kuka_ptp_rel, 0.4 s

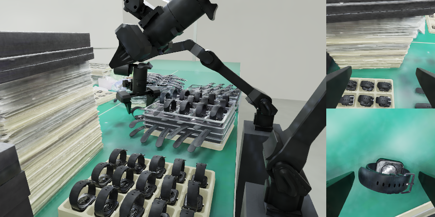R joints 10 144 133 -72 7 45, 508 -151 44, 13 -10 -99, -58 -81 0, 86. L joints 1 69 74 -42 0 -1, 353 225 298, 80 1 -60, 2 -100 1, 86. Camera 120 649 353, 31 -89 -33, -95 -32 0

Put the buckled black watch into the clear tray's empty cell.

R: PTP_REL {A1 -0.03, A2 0.55, A3 0.64, A4 -0.52, A5 -0.18, A6 -0.07}
R: GRIP(71.9)
